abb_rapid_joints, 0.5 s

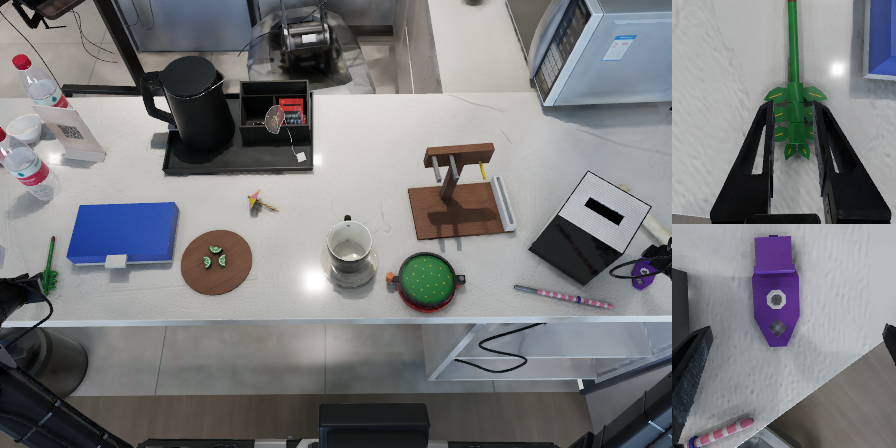R joints -38 119 -79 17 1 1, 364 -605 86, 41 -30 -86, -62 -79 -2, 101. L joints 51 125 -62 -14 -32 31, 353 634 50, 73 10 -67, 14 -99 1, 21. Camera 2 28 918, 48 1 -88, 1 -100 0
T_ROB_R: MoveAbsJ [-37.7,118.9,-78.7,16.6,0.8,1.0], vmax, fine, tool0;
T_ROB_R: g_MoveTo 100.5;
T_ROB_L: MoveAbsJ [51.1,124.8,-61.7,-14.1,-32.2,30.6], vmax, fine, tool0;
T_ROB_L: g_MoveTo 21.5;

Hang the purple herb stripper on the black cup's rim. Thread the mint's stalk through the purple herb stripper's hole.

T_ROB_R: MoveAbsJ [-36.0,121.1,-77.1,13.8,0.6,0.5], vmax, fine, tool0;
T_ROB_R: g_MoveTo 101.0;
T_ROB_L: g_MoveTo 21.1;
